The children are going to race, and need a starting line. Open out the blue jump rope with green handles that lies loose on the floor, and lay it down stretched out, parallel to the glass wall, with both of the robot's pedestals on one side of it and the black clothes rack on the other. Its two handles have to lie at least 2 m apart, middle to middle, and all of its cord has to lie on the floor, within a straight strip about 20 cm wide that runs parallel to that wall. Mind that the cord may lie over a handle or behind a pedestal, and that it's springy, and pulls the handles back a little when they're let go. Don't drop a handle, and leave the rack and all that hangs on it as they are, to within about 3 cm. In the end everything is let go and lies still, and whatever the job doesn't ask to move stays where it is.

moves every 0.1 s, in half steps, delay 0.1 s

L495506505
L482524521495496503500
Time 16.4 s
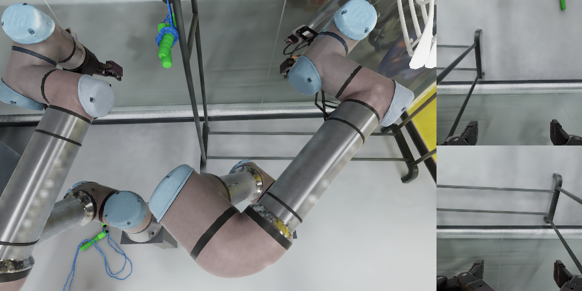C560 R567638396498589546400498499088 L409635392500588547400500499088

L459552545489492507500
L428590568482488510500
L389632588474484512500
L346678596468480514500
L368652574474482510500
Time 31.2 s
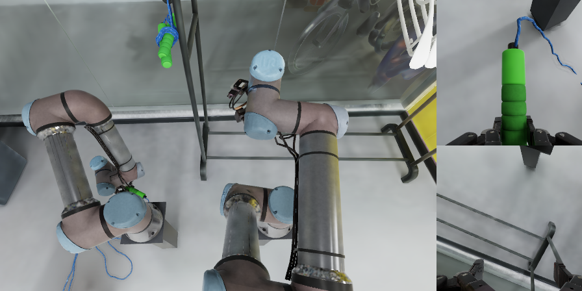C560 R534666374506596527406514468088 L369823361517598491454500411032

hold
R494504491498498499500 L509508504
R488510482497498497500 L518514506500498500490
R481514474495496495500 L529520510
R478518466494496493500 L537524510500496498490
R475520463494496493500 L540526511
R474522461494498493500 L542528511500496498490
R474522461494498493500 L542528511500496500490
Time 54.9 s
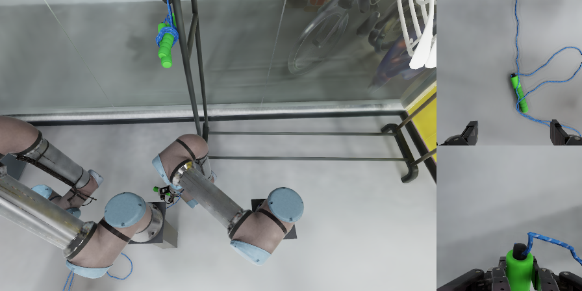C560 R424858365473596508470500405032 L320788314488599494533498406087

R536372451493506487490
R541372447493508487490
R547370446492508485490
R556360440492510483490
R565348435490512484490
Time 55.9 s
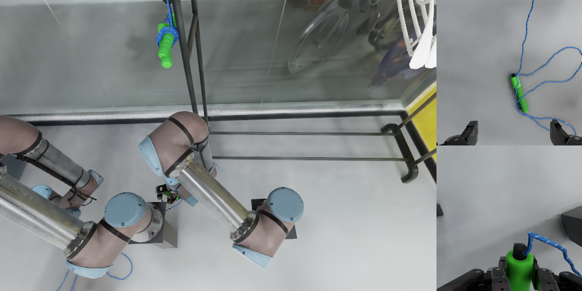C560 R439816349488599502461497408032 L320788314488599494533498406087

R598360452492514481490
R609356456491516480490
R587390469494512485490
R594394474494512485490
R602394478494512485490
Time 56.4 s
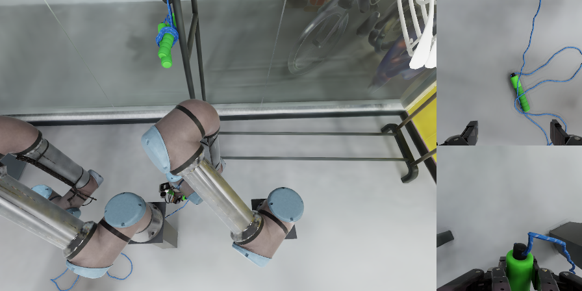C560 R453795342497600498454497411032 L320788314488599494533498406087

R618388485494514483490
R631380488494514483490
R642380493494514483490
R612410496495510487490
R615412500495510487490
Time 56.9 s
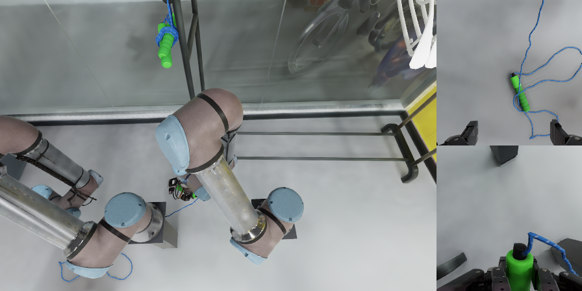C560 R471777340505600495448498414032 L320788314488599494533498406087

R619410507496510491490
R630402512498512490490
R625400524499510494490
R615404533499510496490
R583428528500506498490
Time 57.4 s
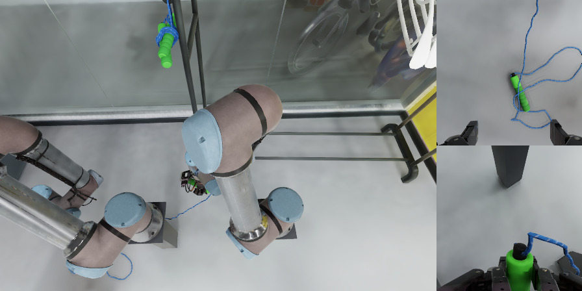C560 R489763342509599493444499417032 L320788314488599494533498406087

R556454520
R531474511
R517488504
R509494502
R506498499
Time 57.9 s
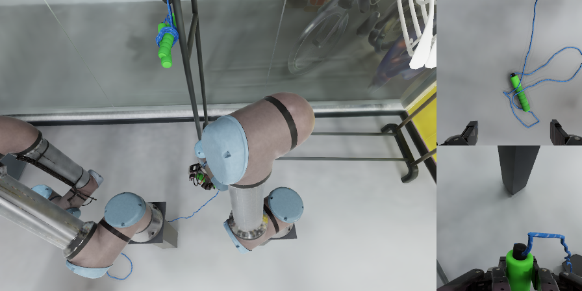C560 R495757345509599493442499418032 L320788314488599494533498406087

hold
hold
hold
hold
hold
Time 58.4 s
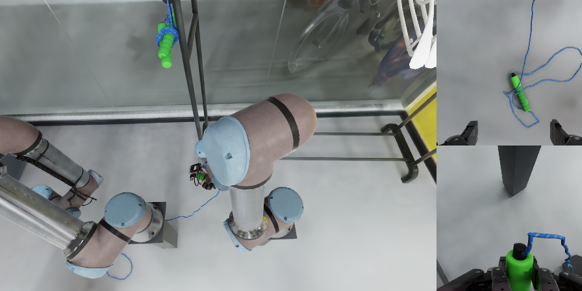C560 R496757345509599493442499418032 L320788314488599494533498406087

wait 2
R499502504500502500490
R505502513500506500490
R515502529500512500490
R528502549500522500490
R543504570502530501490
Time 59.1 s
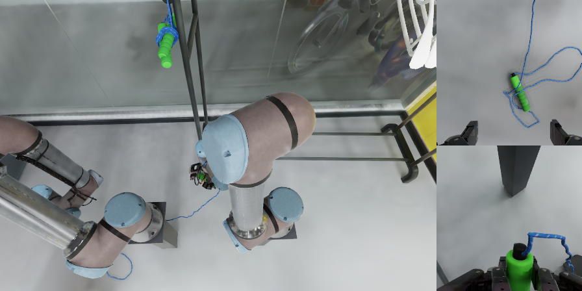C560 R497758346509599492440499420032 L320788314488599494533498406087

R559506587502540501490
R580508602503548503490
R599510614505556503490
R621512621505562503490
R644512624505568503490
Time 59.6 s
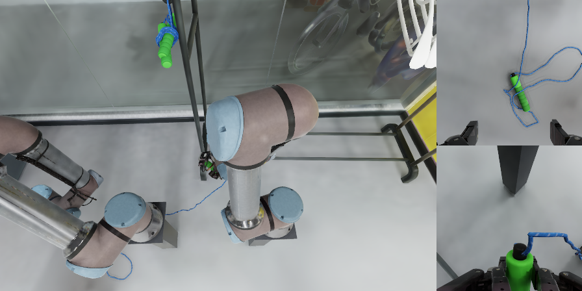C560 R506759359507599492425500434032 L320788314488599494533498406087

R669514623505574503490
R692514615505580503490
R714516604507584503490
R733516589507588503490
R750518568508590500490
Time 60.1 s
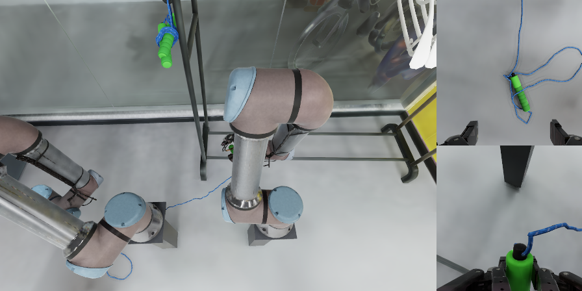C560 R531761376502600493406500467032 L320788314488599494533498406087

R695514544506568501490
R705514526506570501490
R713514505506572501490
R735516486506580499490
R752518463506584499490
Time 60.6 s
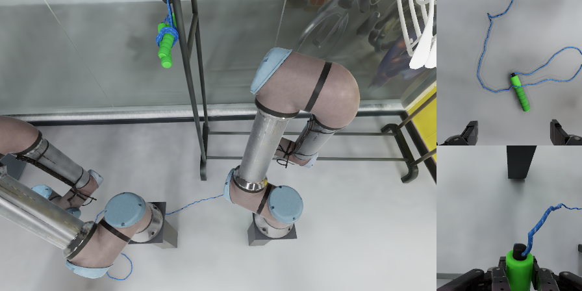C560 R567764383499600496401500511032 L320788314488599494533498406087

R696514462506566499490
R696514443506568499490
R694514423505568497490
R701514403505572497490
R703516384505574497490
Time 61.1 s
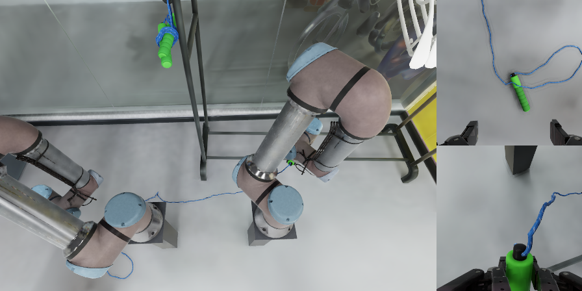C560 R595766376499600498410500543032 L320788314488599494533498406087

R693516370505574497490
R675514362503570497490
R654514359503566497490
R632512362503560495490
R609510371503552495490
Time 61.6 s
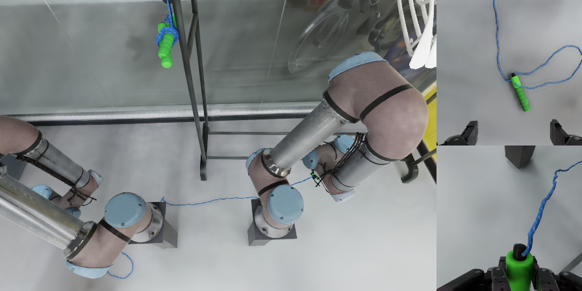C560 R625768356501600501434500575032 L320788314488599494533498406087

R588510387503544495490
R567508408501536498490
R548506433501526498490
R531502458500516500490
R519500475500510500490
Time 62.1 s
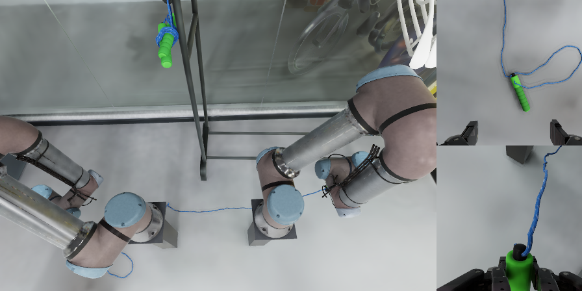C560 R636770341503600501450500587032 L320788314488599494533498406087

R511500487
R506500492
R503500497
hold
hold
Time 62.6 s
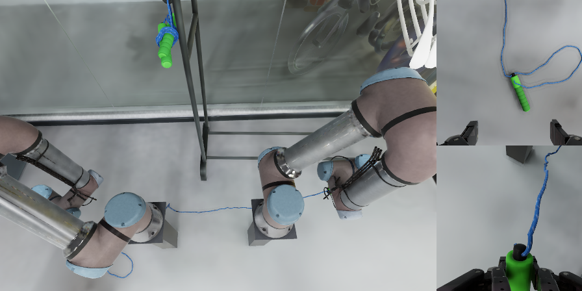C560 R637770340502600501452500588032 L320788314488599494533498406087

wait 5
R506500501
R521506501
R544512502501502498490
R575522505501504496490
R607532508501508494490
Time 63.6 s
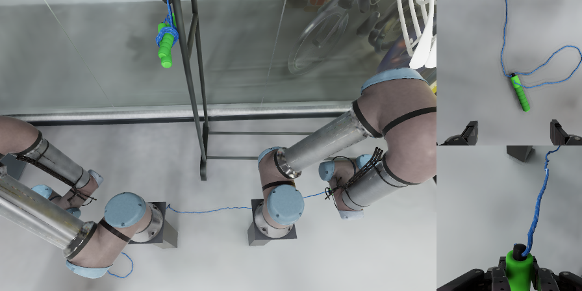C560 R640771340503600501453500588032 L320788314488599494533498406087

R638544511501510494490
R665556512500512492490
R690568515500514492490
R710582518500514490490
R725594521501516487490
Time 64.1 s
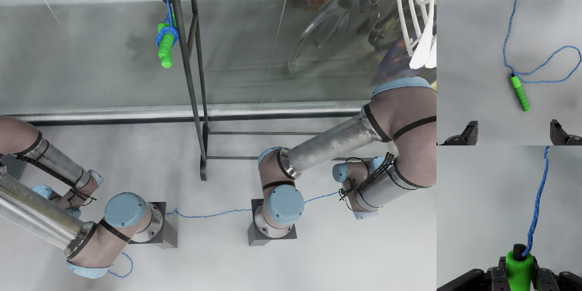C560 R660777341506600501457502590032 L320788314488599494533498406087

R735606523501518487490
R681584519502514489490
R686592520502514489490
R690600521502516489490
R707616525503518487490
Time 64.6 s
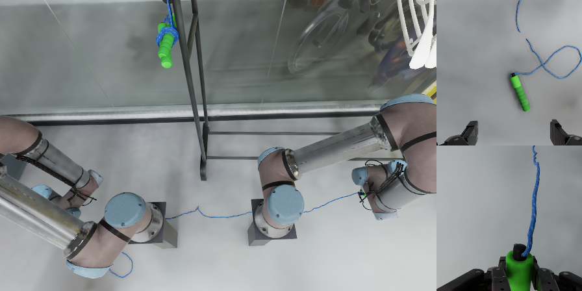C560 R694792344513599501466504594032 L320788314488599494533498406087

R718632527503520487490
R718642529503520487490
R710648528505520486490
R698652529505520485490
R682652529505520485490
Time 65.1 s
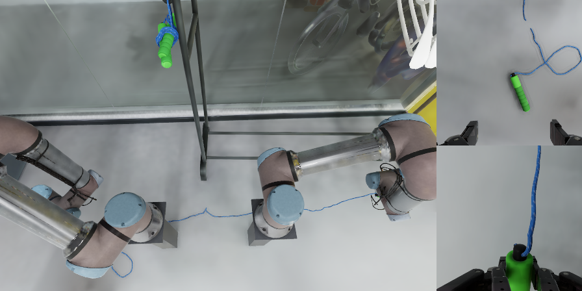C560 R727813348520598501476504597032 L320788314488599494533498406087

R663648527505520485490
R644644528505520486490
R625636526505520486490
R606628524505518488490
R589618522505518488490
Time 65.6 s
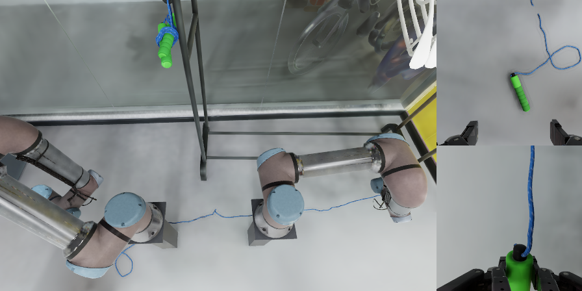C560 R750834352527596501487503599032 L320788314488599494533498406087

R573608520505516488490
R558594517506514490490
R544582514504512491490
R534568513504510493490
R525552511503508495490
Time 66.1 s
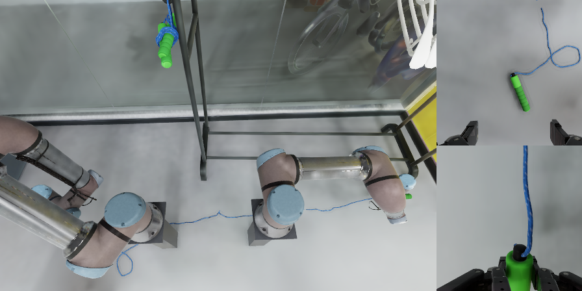C560 R760849354533595501495501600032 L320788314488599494533498406087

R516538508501506496490
R510524506
R503514505
R501508504
R499504504
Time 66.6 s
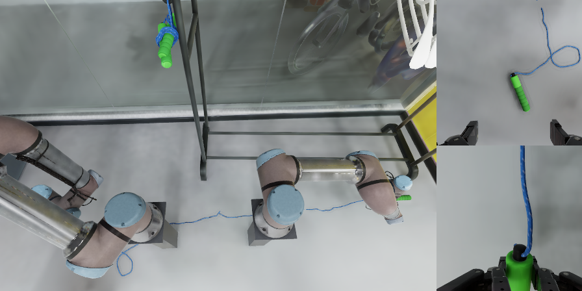C560 R762853354534594500498500600032 L320788314488599494533498406087

hold
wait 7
L496508501
L486530503499494502500
L472564504497488505500
L460606503496480507500
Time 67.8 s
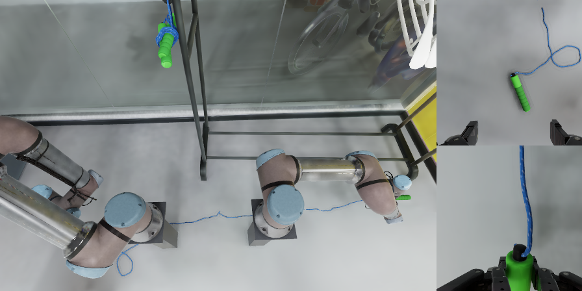C560 R762854355534594500497501600032 L319789314488599494533498406087

L453648501494474510500
L454688495493468512500
L464718486491464514500
L479740474492460516500
L497746462492460518500
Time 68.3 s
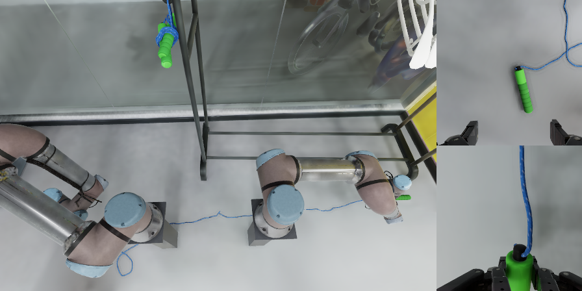C560 R762854355534594500497501600032 L312815314483598488548497412087

L515740451492462518500
L528720446493466516500
L535686447495470514500
L533638455496478511500
L525590467497486507500
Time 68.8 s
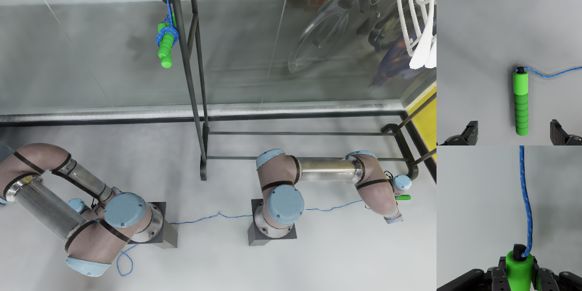C560 R762854355534594500497501600032 L315848307478596481563499423087

L516552480499492504500
L510528489
L505514495
L501506498
hold
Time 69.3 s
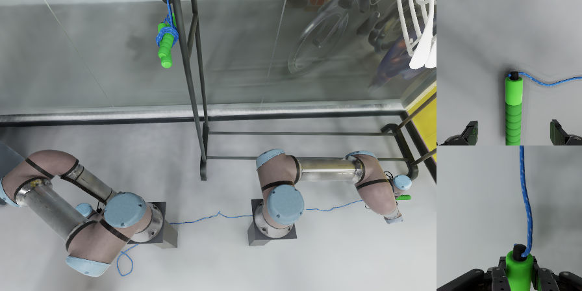C560 R762854355534594500497501600032 L317854304477595480566500425087

hold
hold
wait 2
L502512501500500500474
L504524501500500500474
L504534501500500500474
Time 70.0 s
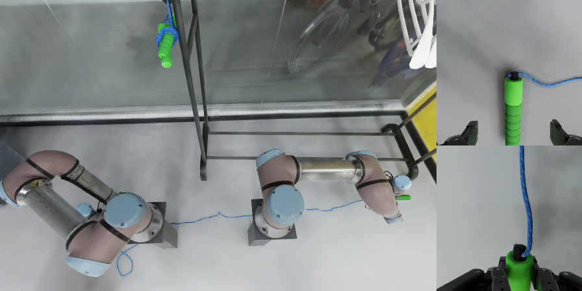C560 R762854355534594500497501600032 L317855304477595480566500425087

L505542503
L505546503500500500488
L505546503
L505544503
L507542503
